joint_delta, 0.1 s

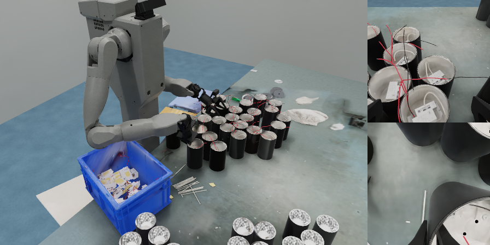R joints -10 -31 44 109 38 -43 77, 381 -19 163, -4 34 -94, 100 6 -2, 9. L joints -32 4 3 -125 4 25 1, 439 248 263, 93 0 -38, 0 -100 0, 90. Camera 1096 -1131 1212, -46 68 -56, 83 56 0

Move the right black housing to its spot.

R502500495503499499496491 L500500500500500500500499
